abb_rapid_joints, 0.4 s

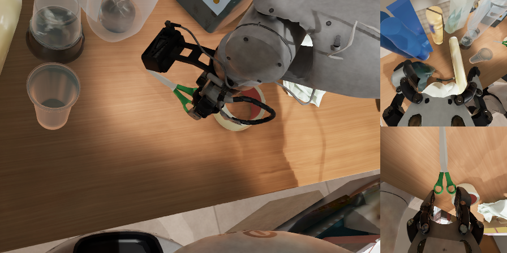R joints -127 86 133 -100 51 5 55, 358 -40 73, 0 1 -100, 82 -58 0, 51. L joints 112 -30 -161 -118 -8 -17 -80, 355 438 274, 75 -32 -59, -39 -92 0, 120. Camera 128 212 690, 27 -33 -90, -8 -94 32
T_ROB_R: MoveAbsJ [-126.6,85.6,133.0,-99.9,51.2,4.6,55.3], vmax, fine, tool0;
T_ROB_R: g_MoveTo 50.6;
T_ROB_L: MoveAbsJ [112.4,-30.1,-161.1,-118.3,-8.0,-16.8,-80.5], vmax, fine, tool0;
T_ROB_L: g_MoveTo 120.2;

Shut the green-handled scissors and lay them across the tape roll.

T_ROB_R: MoveAbsJ [-120.8,78.3,128.5,-109.0,70.6,27.7,47.5], vmax, fine, tool0;
T_ROB_R: g_MoveTo 30.5;
